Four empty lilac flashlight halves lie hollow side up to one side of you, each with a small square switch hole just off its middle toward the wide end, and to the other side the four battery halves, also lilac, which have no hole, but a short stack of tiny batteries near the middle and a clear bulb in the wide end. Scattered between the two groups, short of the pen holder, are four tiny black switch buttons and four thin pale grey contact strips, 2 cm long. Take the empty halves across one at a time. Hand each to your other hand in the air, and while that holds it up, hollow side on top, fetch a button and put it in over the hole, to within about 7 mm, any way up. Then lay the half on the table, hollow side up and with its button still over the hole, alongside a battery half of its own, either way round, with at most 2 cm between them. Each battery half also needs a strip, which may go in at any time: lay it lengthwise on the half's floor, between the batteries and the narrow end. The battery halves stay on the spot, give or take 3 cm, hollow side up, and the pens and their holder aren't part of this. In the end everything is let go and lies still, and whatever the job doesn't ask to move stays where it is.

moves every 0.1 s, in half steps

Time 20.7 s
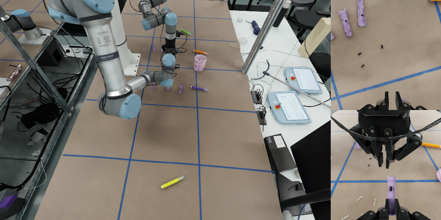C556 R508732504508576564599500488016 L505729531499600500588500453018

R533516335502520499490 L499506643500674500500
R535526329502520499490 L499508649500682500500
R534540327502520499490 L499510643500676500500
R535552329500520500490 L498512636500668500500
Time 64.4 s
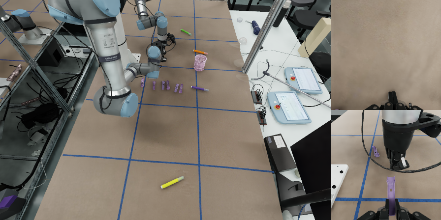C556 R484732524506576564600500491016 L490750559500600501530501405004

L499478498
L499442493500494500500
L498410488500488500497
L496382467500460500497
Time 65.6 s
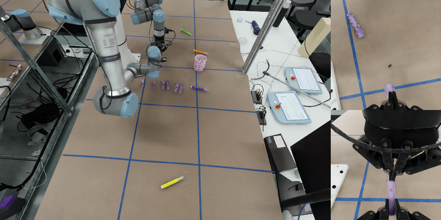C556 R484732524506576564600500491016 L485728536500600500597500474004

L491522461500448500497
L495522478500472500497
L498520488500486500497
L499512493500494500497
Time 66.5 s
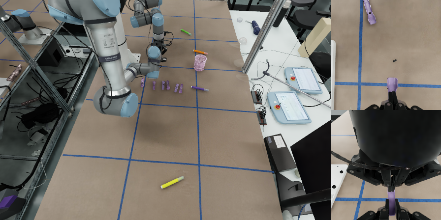C556 R484732524506576564600500491016 L484731532500600500600500491004

L502498499500500500514
L502498499500500500514
L501498502500500500513
L501498502500500500514
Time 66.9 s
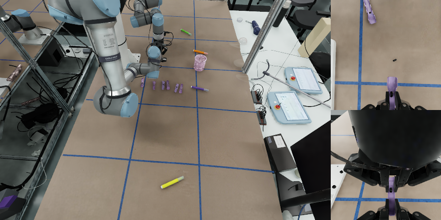C556 R484732524506576564600500491016 L484731531500600500600500491016

L501496502
L501492502
R496500485 L497488515500516500500
R491500471500498500490 L495484528500532500500
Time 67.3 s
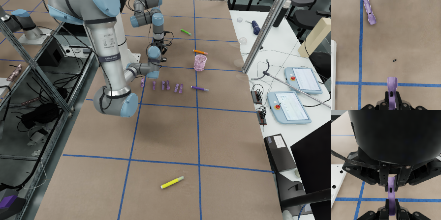C556 R484732524506576564600500491016 L484730532500600500599500489017

R481500436 L487486557500570500500
R469498406500494500490 L482492585500602500500
R462500376500494500490 L475498611500636500500
R454500354501492502490 L471502631500660500500
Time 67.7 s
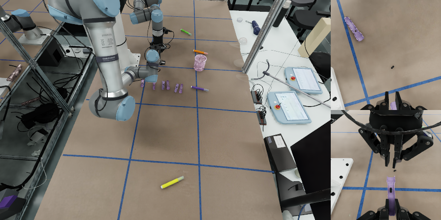C556 R480732514505576564600500492016 L482729541500600500588500453017

R451510341503492500490 L467508636500670500500
R448518333503492500490 L467510639500672500500
R447532329503492500490 L470510621500648500500
R445544327502492499490 L475510601500626500500
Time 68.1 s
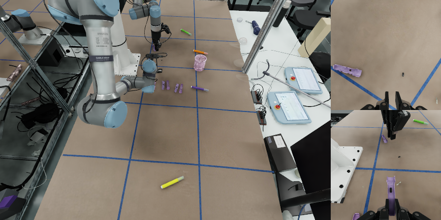C556 R474735494503576565600500496016 L479730556500600500539500408017

R450548339502494499490 L482508569500586500500
R453552349500494500490 L487504544500556500500
R463544380 L492502525500530500500
R472534409 L496502514500516500500
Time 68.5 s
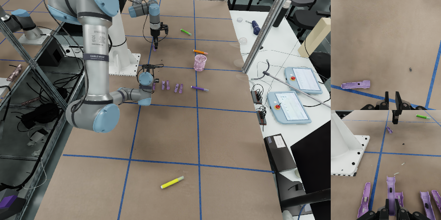C556 R469740477502575566600500498016 L477730563500600500511500401017

R480522441 L498502507500508500500
R488514466 L498502504
R492508481
R495504491
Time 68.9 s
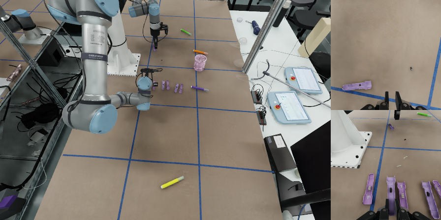C556 R467742471501575566600500498016 L477731563500600500508500400017

R496502495
R497502497
hold
hold
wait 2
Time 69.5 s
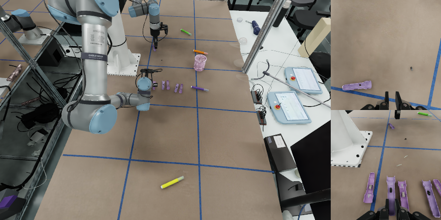C556 R467743471501575566600500499016 L477731564500600500508500400017

hold
R500504500
R500510497
R500518497
R500524497
R500526500
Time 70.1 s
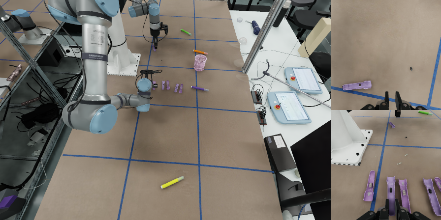C556 R467745470501576565600500499016 L477731563500600500508500400017

R501526502
R501522502
R501516502
R503510503502500499514
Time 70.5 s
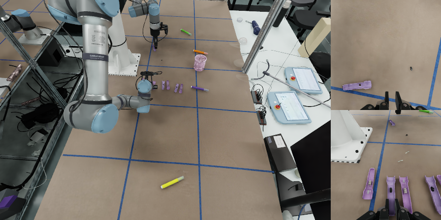C556 R467747470501576565600500499016 L477731563500600500508500400017

R503506503502500499505
R502502506502500499505
R502500506500500500505
R501492504
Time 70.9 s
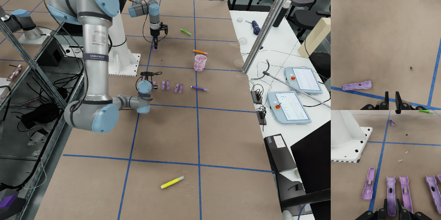C556 R467748470501575566600500499021 L477731563500600500508500400017

R501482504
R501466504 L501500502500502500510
R501452502 L500500503500502500510
R505450506497502500500 L497500515500524500510
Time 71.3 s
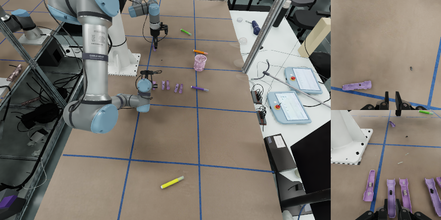C556 R467745471501576566600500499020 L477731564500600501507501400022

R506452511496506498500 L493500529500544500510
R516464536484522500494 L486500553500584500500
R526476559473536502494 L480500573500616500500
R538488596457558507494 L476512593500646500500
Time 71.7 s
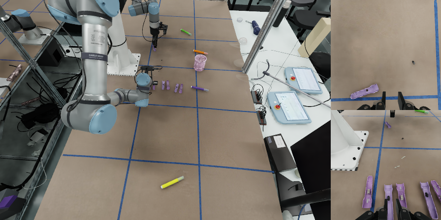C556 R468741474505579561600500491018 L475731569500600501478501403028

R546494625443576513490 L473524605498666501500
R553498648434588521500 L471540607498668501500
R557500660429598527500 L473554605498666501500
R556500662430600535500 L476552587500638500500
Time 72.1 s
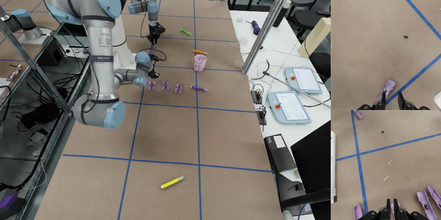C556 R475742491514593535591502459010 L472735582500600500421500439028

R555500664434600539500 L480548571500610500500
R549498647444590539500 L487534547500574500500
R542498626454578538500 L492522528500544500500
R530494589469556528500 L494512515500524500500
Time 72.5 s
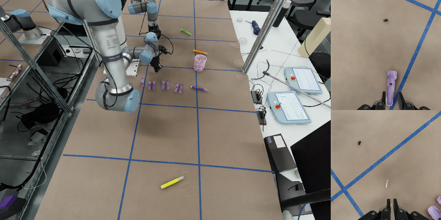C556 R480743507508599509572501430010 L471739588500600500405500470028

R520494559480538519500 L496506508500512500500
R512494534488522510500 L497504503
R510496518494512505500
R505496509497506503500
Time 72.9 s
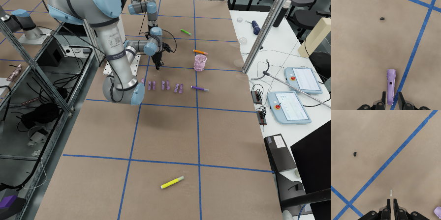C556 R482743514500600500560500420010 L470740589500600500403500475028

R504498505
R504498502
R504498502
hold
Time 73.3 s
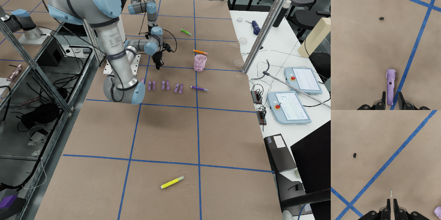C556 R482742514500600500559500419010 L470740589500600500403500475028

hold
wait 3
R501508502 L502506496
R505514503 L504514492
R507528505 L504528489
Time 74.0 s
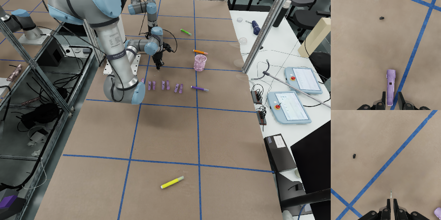C556 R483743514500600500559500419010 L470741589500600501403500475028

R509538505 L505542488
R507540505 L502546490
R505540503 L502548493
R503534503 L501540494
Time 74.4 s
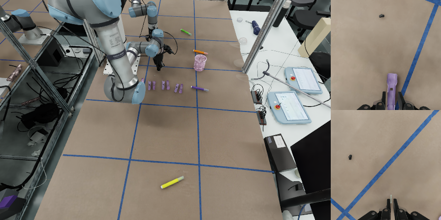C556 R484748515500600500559500419010 L471746588500600501403500475028

R500526503 L500532497
R498520501 L500522497
R498514501 L499514498
R498508501 L499508498500500500473
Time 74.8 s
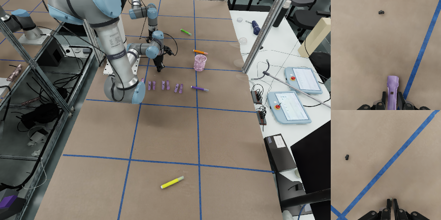C556 R484750515500600500559500419010 L471749588500600501403500475028

R498504501 L500504497500500500473
R500502503500502500490 L500502497500500500473
R500502503500502500490 L500502497
R500502503500502500490 L500492497500502500485
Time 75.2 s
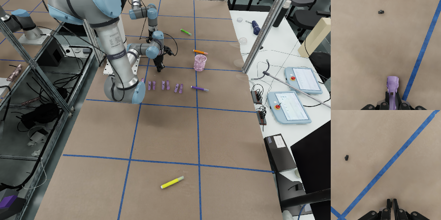C556 R484750515500600500559500419006 L471750587500600501403500475016

L500484497500502500485
R500494500 L500458497500500500485
R500484500 L500434497
R499466498 L501414486500484500490
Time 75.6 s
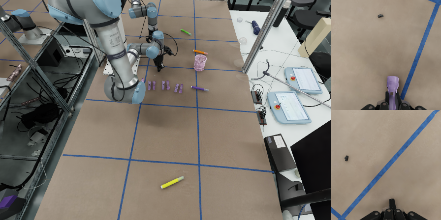C556 R484750515500600500558500419001 L471746587500600501403500475016

R499448498 L502404475500468500490
R498442481502488499499 L501416445500430500490
R495442463502478499499 L502432415499398498490
R488458416500454500499 L504454388499364498490
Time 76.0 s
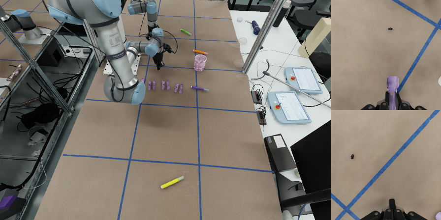C556 R483744514500600500561500421001 L471736581500600501412500452016

R480472379500432500499 L504472370499340498490
R474484340500412500499 L504484357500324500490
R469490315500396500499 L503492350500316500490
R466492302500388500499 L502496345500310500490
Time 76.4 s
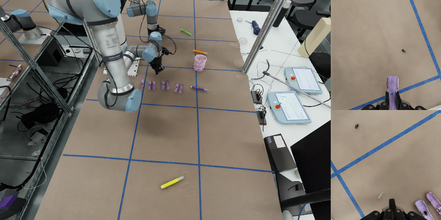C556 R480742496500600500584500446001 L471734565500600500462500408016

R467492297500386500499 L502498340500306500490
R470492320500400500499 L503498334500300500490
R474492345500414500499 L502498330500294500490
R482494390502438499499 L502498327500290500490
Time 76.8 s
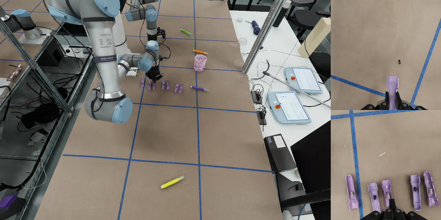C556 R476742474500600500599500486001 L472734548500600500531500405016

R488494429503458500499 L501498323500286500490
R494494458503476500499 L502496333500296500490
R498496478500488500499 L502496340500308500490
R500496490 L503496368500340500490
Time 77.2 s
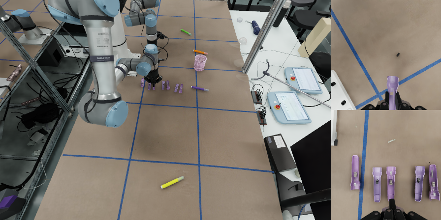C556 R475742468500600500600500499001 L472734532500600500586500448016

R501496494 L501496395500374500490
R500496497 L501496429500414500490
R500496497 L500498459500450500490
L499498480500474500490
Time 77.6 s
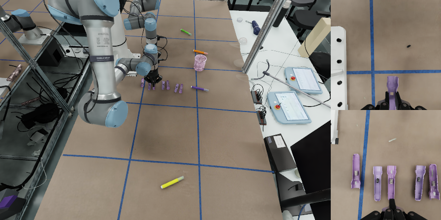C556 R475742467500600500600500500001 L472734522500600500599500487016

L500500490500488500490
L499500496
hold
hold
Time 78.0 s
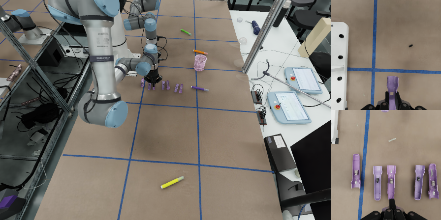C556 R475741467500600500600500500001 L472734521500600500600500492016

hold
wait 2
R500508510
R501514520
R500526526
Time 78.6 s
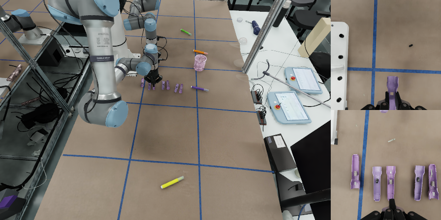C556 R476742468500600500600500499001 L472734521500600500600500492016

R499536530
R499538524
R498538517
R498530510
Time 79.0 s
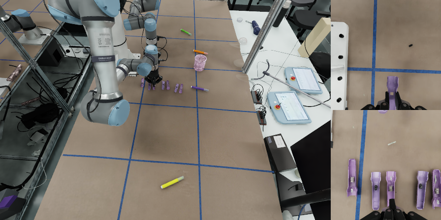C556 R476746471500600500600500499001 L472734521500600500600500492016

R498522507
R498514504501500502516
R498508504501500502516
R498504504501500502516
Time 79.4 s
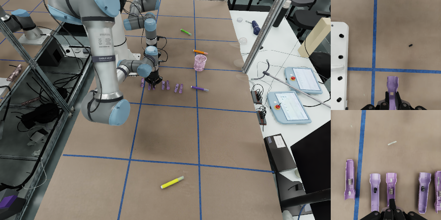C556 R476748471500600500600500499007 L472734521500600500600500492016

R498502504501500502516
R498496504506500501500
R500490503510500500500
R499474508527500498500
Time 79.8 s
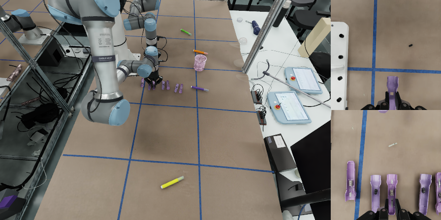C556 R475748472500600502600500499017 L472734521500600500600500492016

R499460514543500498500
R494442544563502497515
R492428572578504498515
R485420611586508497515
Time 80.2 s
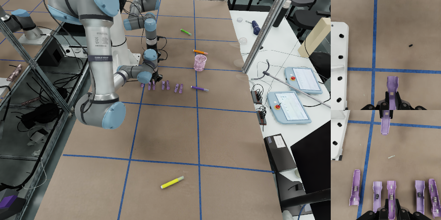C556 R475742477501597526600499498023 L472734521500600500600500492016

R482416642588510497515
R478424656578510498500
R476434663568510498500
R480452639548508499500
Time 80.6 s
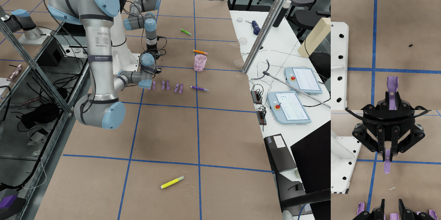C556 R473733495504583556600499494032 L472734521500600500600500492016

R483468615531506500500
R488480577517504499500
R493490548508504501500
R495494525
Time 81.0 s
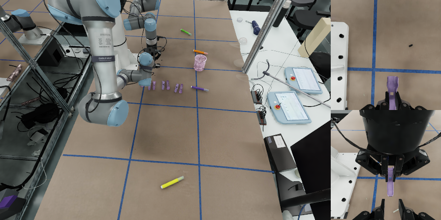C556 R471730506505577564600500492032 L472734521500600500600500492016

R497498513
R499498506
hold
hold
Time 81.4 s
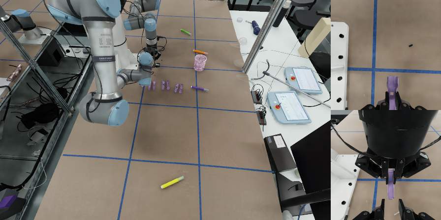C556 R471730507505576564600500491032 L472734521500600500600500492016

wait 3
R500502503
R499502506
R500504516
R502508524
R502512534
R503514541
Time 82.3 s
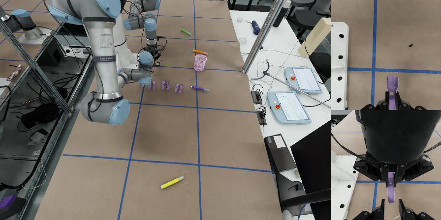C556 R471730510505576564600500491032 L472734521500600500600500492016

R503514539
R504512536
R503510526
R501508517
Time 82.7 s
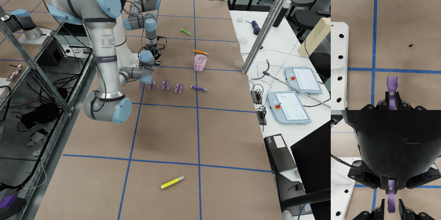C556 R472732514505576564600500491032 L472734521500600500600500492016

R500506510500500500468
R499504506500500500468
R501502504500500500468
hold
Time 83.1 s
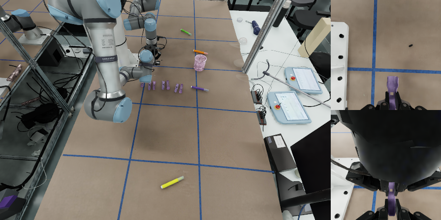C556 R472732515505576564600500491017 L472734521500600500600500492016

R501502502500500500481
R501502502500500500485
R500500500500500500485 L500498500500500500514
R500500500500500500485 L500496497500500500512
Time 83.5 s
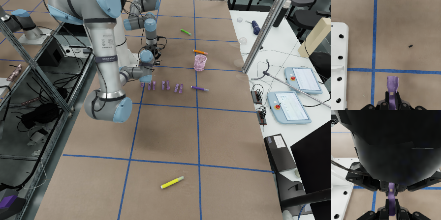C556 R472732515505576564600500491016 L472734521500600500600500492016

L500494497500500500512
L500494497500500500512
L500486497500500500505
L500478497
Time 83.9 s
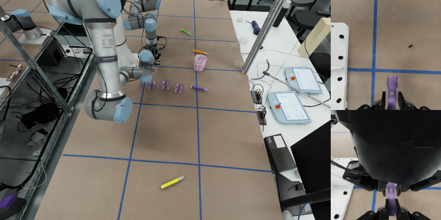C556 R472732515505576564600500491016 L472733521500600501600500492028

L502466499498502501500
L503456503498506501500
L515456521498526501500
L525458539500548500500
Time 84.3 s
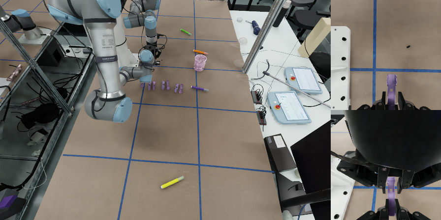C556 R472732515505576564600500491016 L472729522499600500599501488028

L543476574500586500489
L558494605500620500489
L569520624500642500489
L574542633500656500490
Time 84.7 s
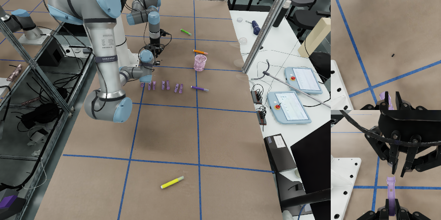C556 R472732515505576564600500491016 L479728532499600501584501446017

L567554619499638498500
L556560602499618498500
L540548571500582500500
L525536546500552500500
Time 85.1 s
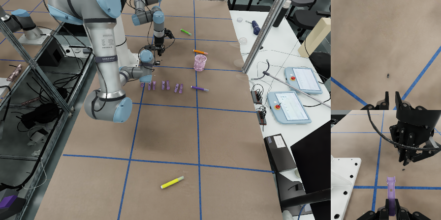C556 R472732515505576564600500491016 L485734544500600500550500414017

L514522527500528500500
L510514515500514500500
L505508509500506500500
L504504505
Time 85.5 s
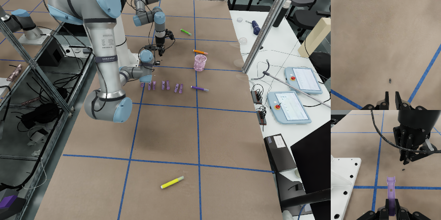C556 R472732515505576564600500491016 L487736547500600500539500408017

L503502503
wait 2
L505508503
L509514505
L512534505
